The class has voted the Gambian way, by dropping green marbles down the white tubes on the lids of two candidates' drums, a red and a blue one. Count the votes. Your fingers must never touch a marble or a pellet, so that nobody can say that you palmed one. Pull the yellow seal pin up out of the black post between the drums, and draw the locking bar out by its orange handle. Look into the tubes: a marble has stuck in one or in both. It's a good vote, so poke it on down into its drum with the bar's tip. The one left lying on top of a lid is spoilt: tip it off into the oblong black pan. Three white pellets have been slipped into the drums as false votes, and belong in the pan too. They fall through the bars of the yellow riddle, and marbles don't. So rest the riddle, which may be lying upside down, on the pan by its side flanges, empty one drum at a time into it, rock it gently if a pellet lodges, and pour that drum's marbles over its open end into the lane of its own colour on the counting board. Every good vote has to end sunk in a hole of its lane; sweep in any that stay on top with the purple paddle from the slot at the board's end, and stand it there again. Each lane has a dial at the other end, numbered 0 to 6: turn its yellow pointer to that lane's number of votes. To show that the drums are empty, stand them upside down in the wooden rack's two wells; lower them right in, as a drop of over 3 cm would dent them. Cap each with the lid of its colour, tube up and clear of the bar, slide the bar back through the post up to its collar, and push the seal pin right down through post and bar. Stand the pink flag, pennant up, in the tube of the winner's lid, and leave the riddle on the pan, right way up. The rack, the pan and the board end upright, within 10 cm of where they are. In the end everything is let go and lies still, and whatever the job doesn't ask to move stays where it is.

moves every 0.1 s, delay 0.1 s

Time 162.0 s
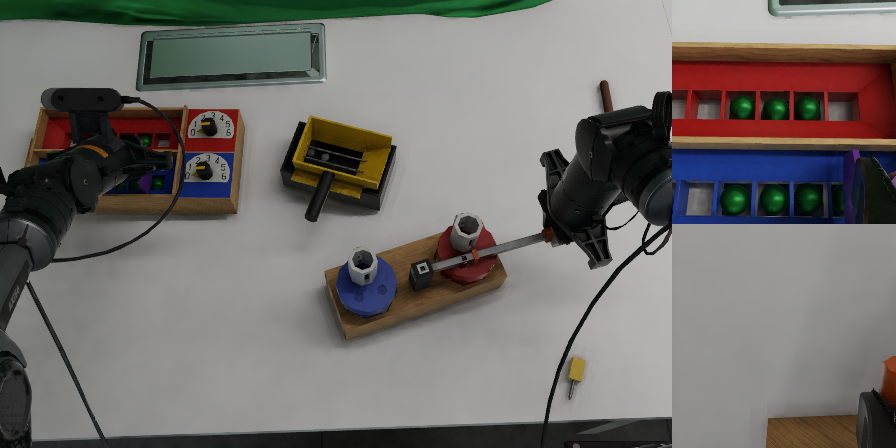C567 R561690326501600500526500403017 L426682359503576565600500496014

R481501497500499499490 L477463510
R481501497 L456469517
R482501499500498499490 L438479521
R483501500500497500490 L431489521
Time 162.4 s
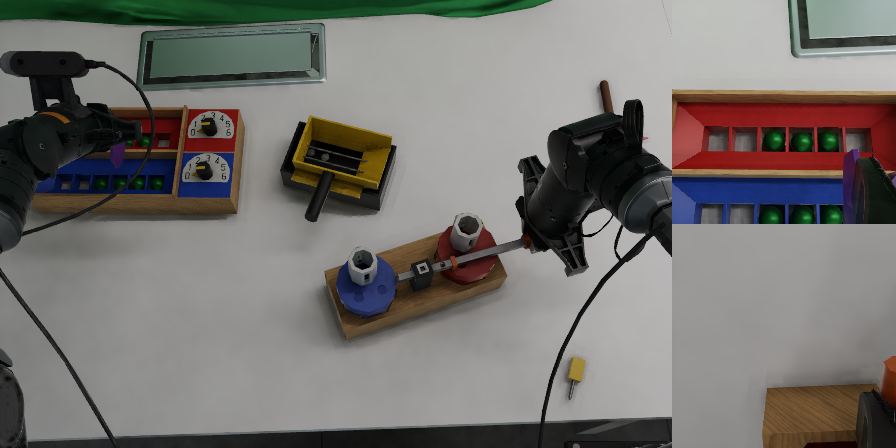C567 R555690324501600500526500404017 L418670363502575566600501497014

R484501501500496500490 L428500517
R485501502500495499490 L427505514
R490501502500495499490 L435511510498501499490
R495501502500496499490 L442515507
